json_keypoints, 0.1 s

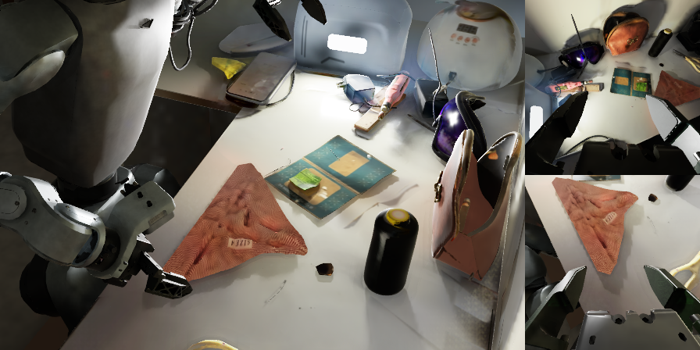R 140 -142 43, 31 60 -74, 88 -47 -1, 82. L 153 286 182, 76 -29 -58, -32 -95 5, 82. Camera 478 -605 638, -32 72 -62, 91 41 0
{"right": {"points": [103.4, -214.0, 131.8, 95.3, -118.4, 43.6, 185.3, -165.9, 42.5]}, "left": {"points": [61.0, 320.9, 250.9, 136.4, 238.2, 184.0, 169.0, 334.6, 179.2]}}

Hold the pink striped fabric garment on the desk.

{"right": {"points": [93.5, -188.1, 121.3, 75.2, -91.1, 36.1, 170.2, -127.5, 35.1]}}
